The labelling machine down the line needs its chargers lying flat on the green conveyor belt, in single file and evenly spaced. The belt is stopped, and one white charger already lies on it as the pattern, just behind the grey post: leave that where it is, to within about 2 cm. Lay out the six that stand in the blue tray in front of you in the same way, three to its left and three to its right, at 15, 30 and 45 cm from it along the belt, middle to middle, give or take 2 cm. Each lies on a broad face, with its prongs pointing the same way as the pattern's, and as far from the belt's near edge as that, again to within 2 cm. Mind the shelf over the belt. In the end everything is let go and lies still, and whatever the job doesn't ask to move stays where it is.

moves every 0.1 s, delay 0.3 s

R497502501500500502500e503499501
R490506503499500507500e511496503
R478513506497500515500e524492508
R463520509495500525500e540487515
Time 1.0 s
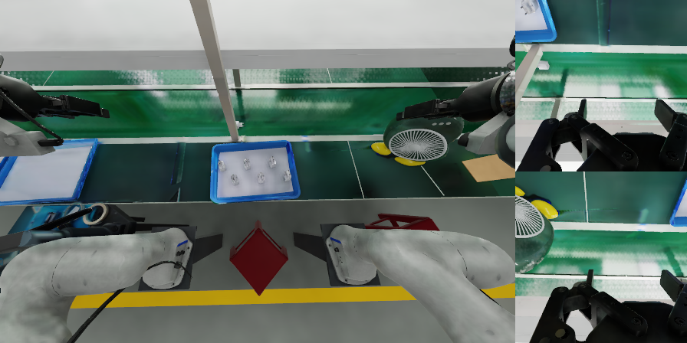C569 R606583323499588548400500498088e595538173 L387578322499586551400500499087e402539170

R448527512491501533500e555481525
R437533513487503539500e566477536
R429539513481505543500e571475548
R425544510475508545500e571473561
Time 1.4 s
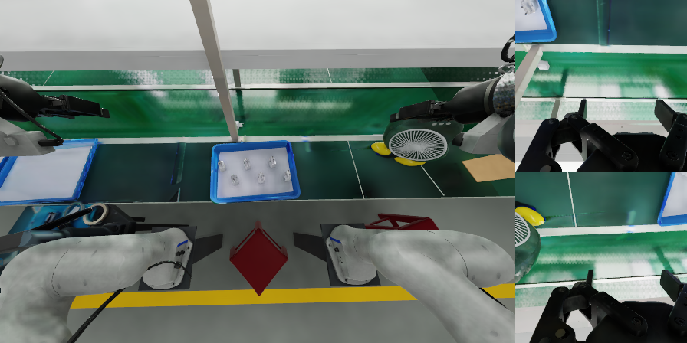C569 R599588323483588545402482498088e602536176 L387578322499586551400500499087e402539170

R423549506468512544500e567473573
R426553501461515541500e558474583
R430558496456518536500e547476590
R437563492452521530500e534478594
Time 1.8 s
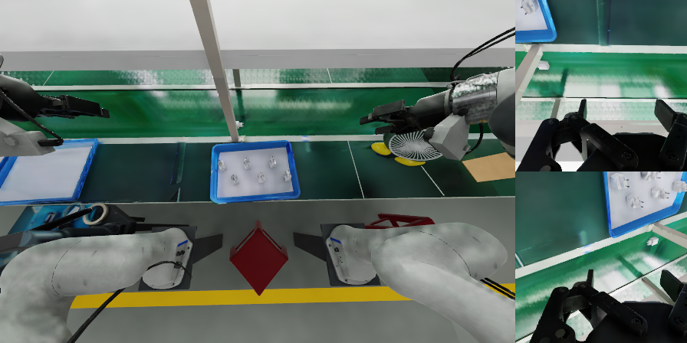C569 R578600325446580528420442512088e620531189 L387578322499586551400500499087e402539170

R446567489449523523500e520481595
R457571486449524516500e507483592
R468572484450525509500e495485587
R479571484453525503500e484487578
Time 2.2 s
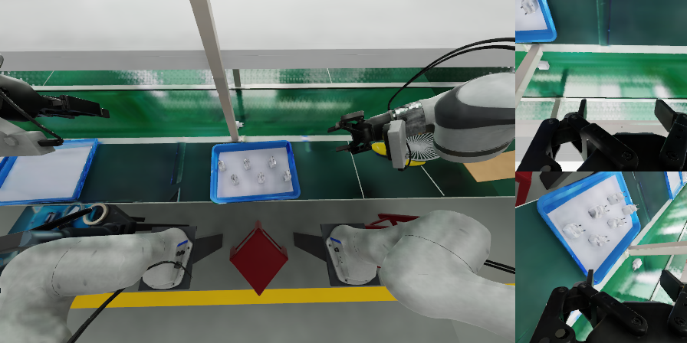C569 R558618321423563506450433554088e633525213 L387578322499586551400500499087e402539170

R489567484457524498500e477488568
R497561486462523495500e472490558
R503553489468521493500e470491547
R507544491474518492500e471492537
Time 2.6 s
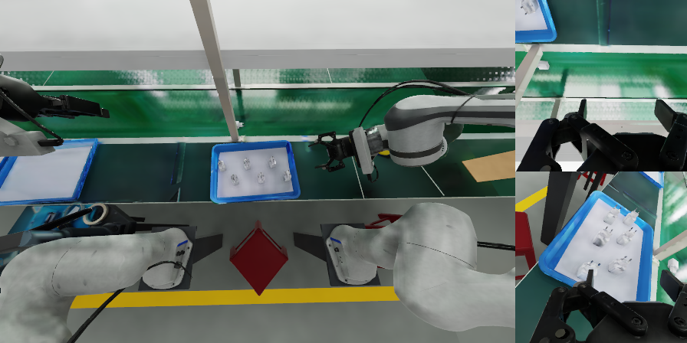C569 R549638314417556496472464589088e634521235 L387578322499586551400500499087e402539170

R508534494480515492500e475494527
R506523497486511494500e481495518
R504514500491507496500e487497511
R502508501495504497500
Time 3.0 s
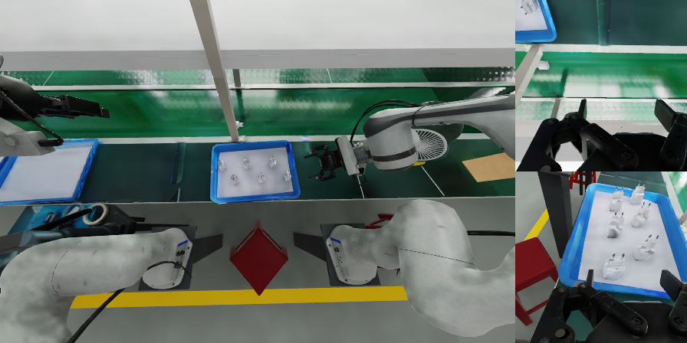C569 R550652311419559495488492599088e628519247 L387578322499586551400500499087e402539170

R501504502497503498500
R500502503498503499500
R499501503498502499500
R499501503
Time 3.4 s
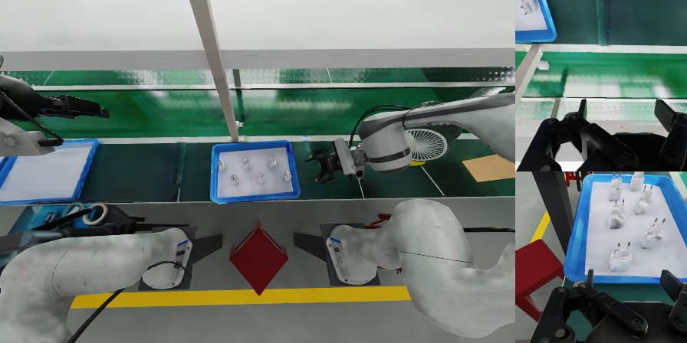C569 R551655310421561495492498600088e625519250 L387578322499586551400500499087e402539170

R499501503
R499501503
R500500503
R500500502
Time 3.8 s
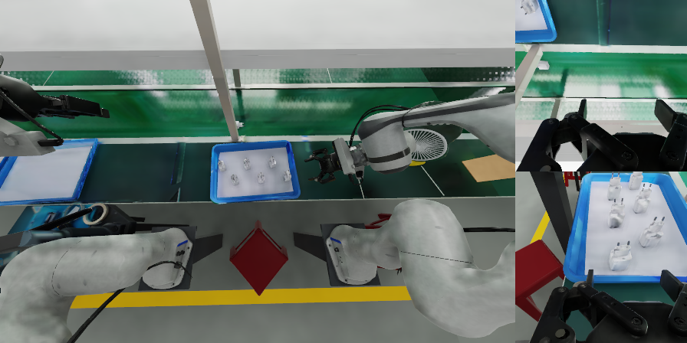C569 R551655310421561495493500600088e624519250 L387578322499586551400500499087e402539170

hold
hold
hold
hold
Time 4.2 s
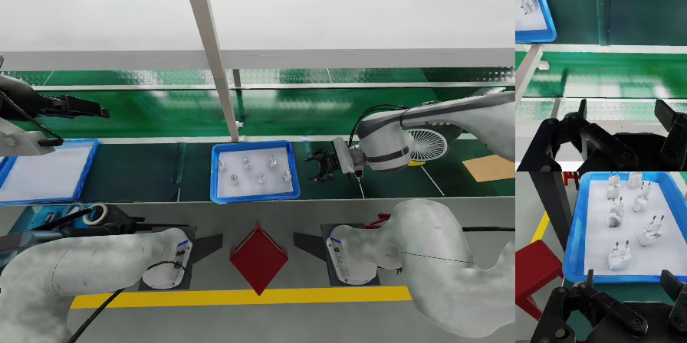C569 R551655310422562495494500600088e624518251 L387578322499586551400500499087e402539170

L504508500498497497485
L509515500495494495485
L519531500489487488487
L528544501484481483500
L535555501478475478500
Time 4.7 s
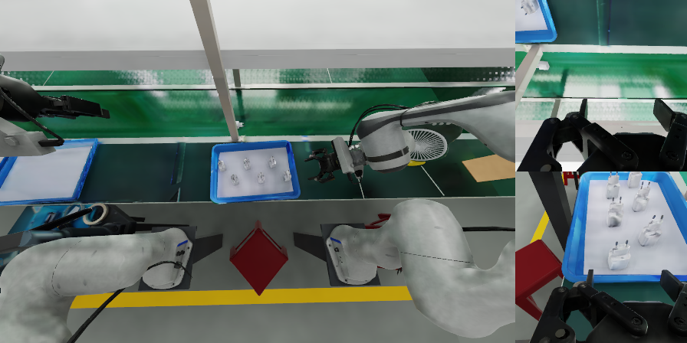C569 R551655311422562495494500600088e624518251 L388580321500586551400501497076e402538171

L538561501475471475500
L538562502473469473500
L537561502472468473500
L537558502472468473500
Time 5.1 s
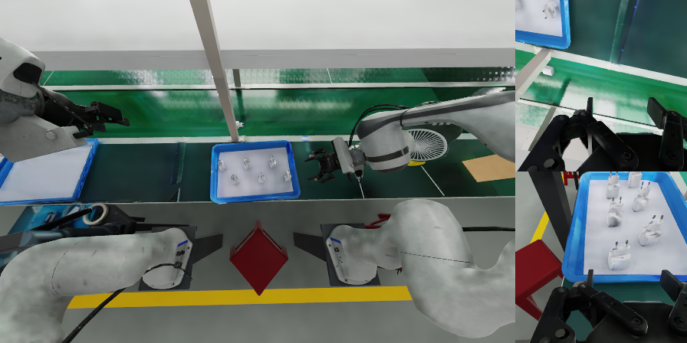C569 R551655311422562495494500600088e624518251 L396594321508592537405518476072e403532178

L537555503472469473500
L538552505472469473500
L538551508472469472500
L538551510473468472500
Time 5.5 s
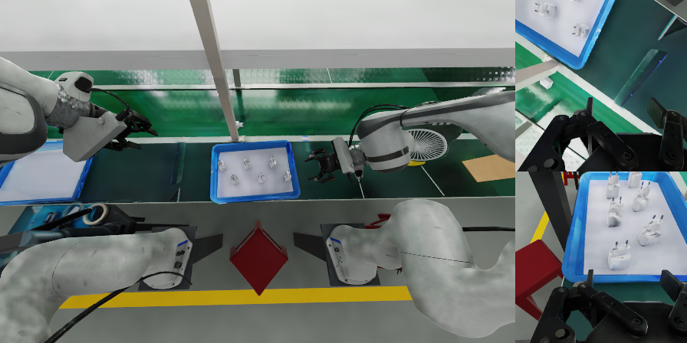C569 R551655311422562495494500600088e624518251 L407613320526595517425531442072e402521194

L537553512473468473500
L537556512473468474500
L537559513473469474500
L536559513474471476500
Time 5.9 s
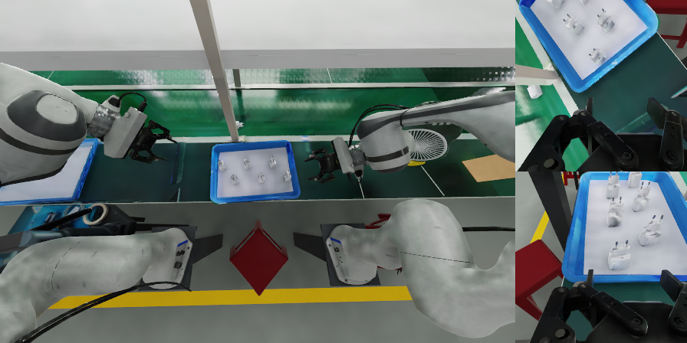C569 R551655311422562495494500600088e624518251 L418629319550586504456530415072e399514214

L534560514475473477500
L527550513481479482500
L521540513486485486500
L513523513493492491500
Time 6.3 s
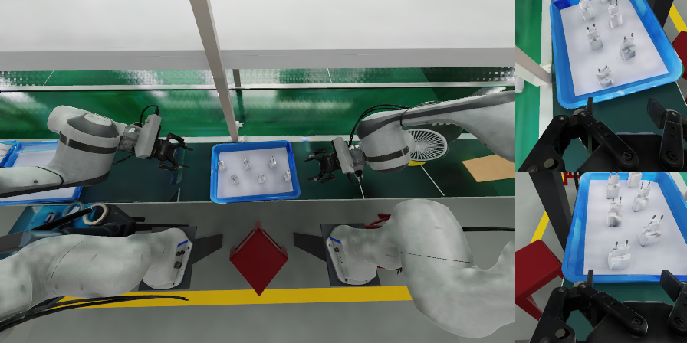C569 R551655311422562495494500600088e624518251 L429645320571571503492512401072e398512237

L508509512497496494500
L505500511500499496500
L504495510502499497500
L504494508502500497500
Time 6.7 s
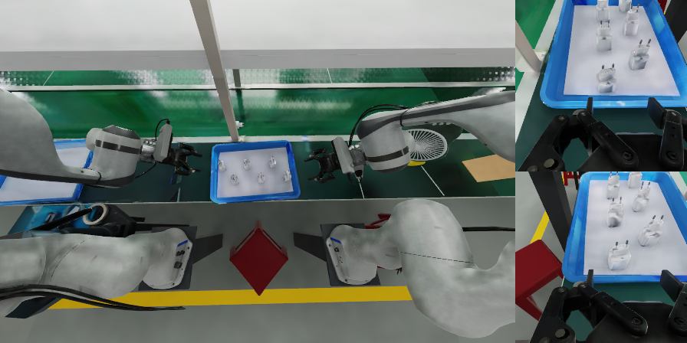C569 R551655310422562495494500600088e624518251 L433657320577564503506498400072e400515255

L504494507502500498500
L503496505
L503498503
L502499501
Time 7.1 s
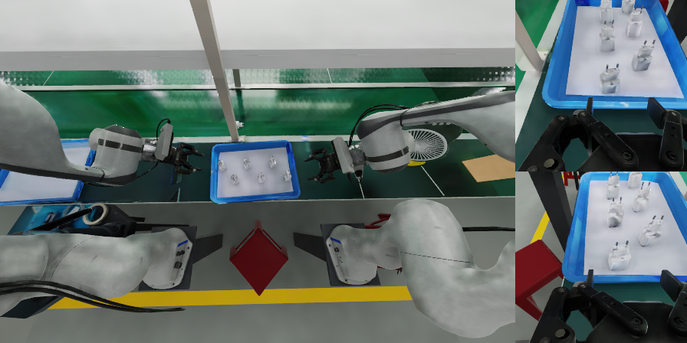C569 R551655310422562495494500600088e624518251 L434656322578563504506499400072e400515257

hold
hold
hold
hold
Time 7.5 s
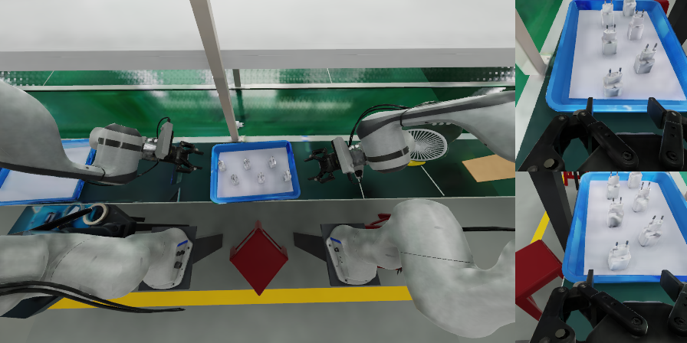C569 R551655310422562495494500600088e624518251 L435655323578562505506500400072e401515257

R495504501500497500484 L506505499500496500500
R490509502500494500484 L513510499500492500500
R481517504500489500486 L523520496500487500500
R474522506500485500500 L530530493499484502500
R478518507501488499500 L523528491499488503500
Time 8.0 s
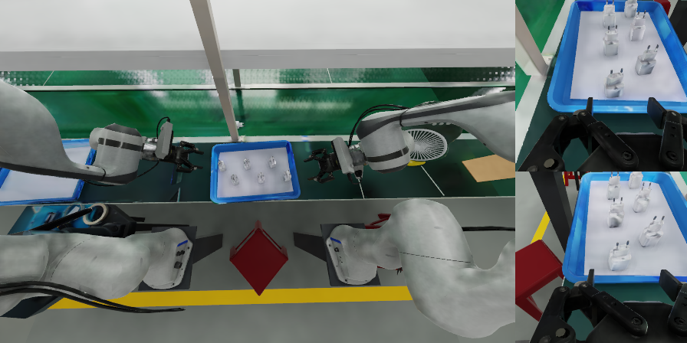C569 R550656310421561494492500600076e624519254 L436655324579560508510500400072e401516258

R478521506501490499500 L521530491498492504500
R481523506501494499500 L516528495498494504500
R483524505500495499500 L514528498499495504500
R485520505500497500500 L510524498499497504500
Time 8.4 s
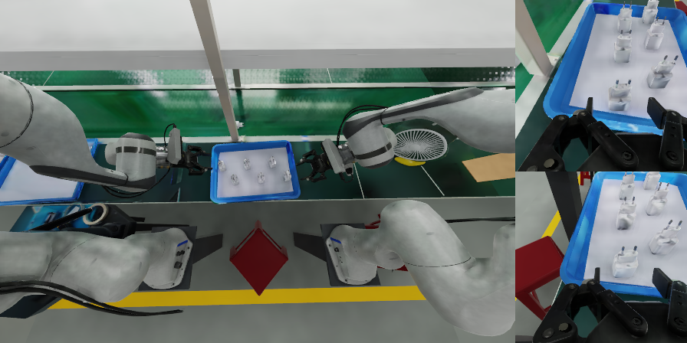C569 R543662310423561483479500598072e624523265 L445662324578559519523500403072e405517261

R487518506 L508522500499499504500
R490516506 L506520501499500503500
R491514506 L505518502499500503500
R492513506 L505517501499500503500
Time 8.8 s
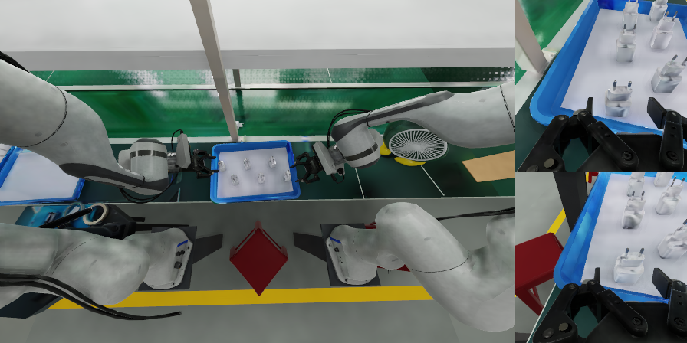C569 R538667309423561480475501597072e626529273 L449667323577559522527500404072e408519266

R493511507 L505515500499500503500
R495511507 L505513500499500503500
R495510507 L505512499499501503500
R495511507 L505512499
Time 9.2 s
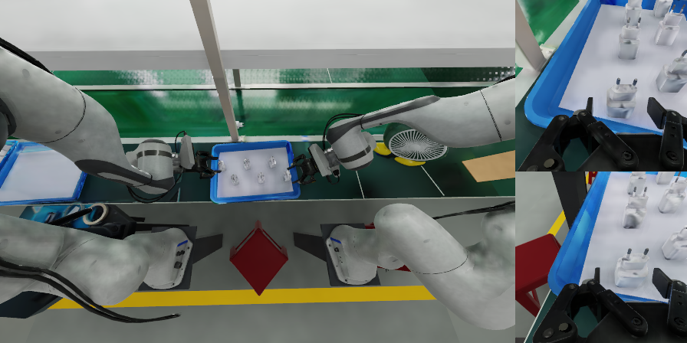C569 R536671308423560479475502597072e629533278 L451671324577560523528500404072e409521270

R497509507 L503511499
R498506507 L502509498
R500504508 L501507498
R501503508502499499500 L500506498
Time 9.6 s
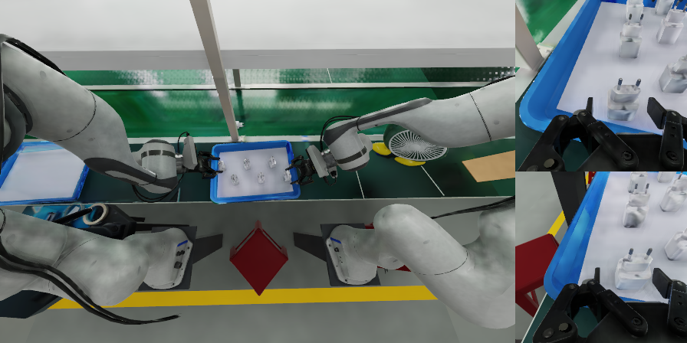C569 R534673308423560479475502597072e629535280 L452672325577560522528500404072e410522272

R501503508502499498500 L500505497
R501503508502499498460 L500504497499500502460
R500503506502499498460 L499504497499500502460
R500502504501500499460 L499503498499500502460
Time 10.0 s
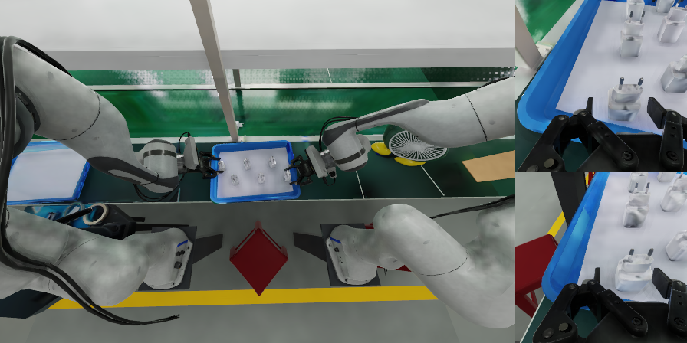C569 R534673308423560479475501597072e630537281 L453673325577560522527500404072e411523273

R500501502500500499460 L498502499500500501460
R500500500499500500460 L499500500500499500460
R500500500499501500460 L499500501500499500460
R500500500499501500461 L499500501500499500461
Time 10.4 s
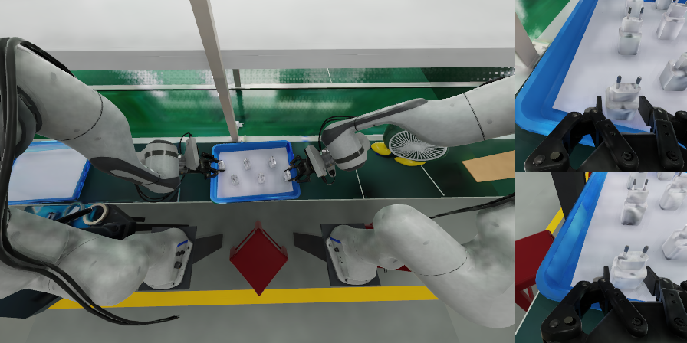C569 R534674310424562480474499597040e630537282 L453674324576562521527500404042e411523273

R500500500499501500461 L499500500500500500461
R501500500499500500461 L499499500500500500461
hold
hold
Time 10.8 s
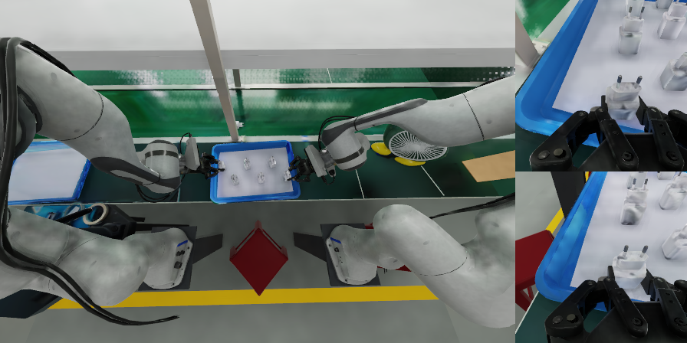C569 R534674310424561480474500597039e630537282 L453674324576562522527500404039e411523273

hold
hold
hold
hold
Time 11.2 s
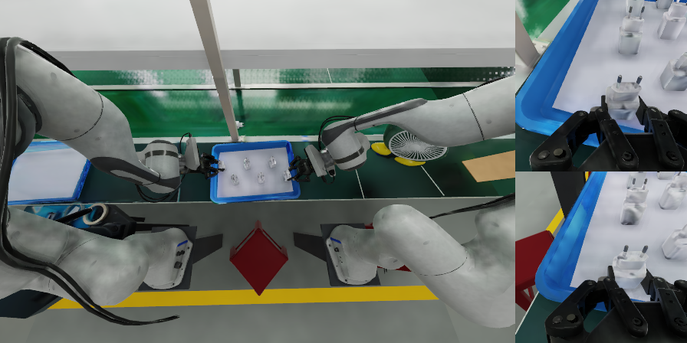C569 R534674310424561480474500597039e630537282 L453674324576562522528500404039e411523273

hold
hold
hold
R500494500502499500490 L499495500
R500487500504497500490 L499490500500500502490
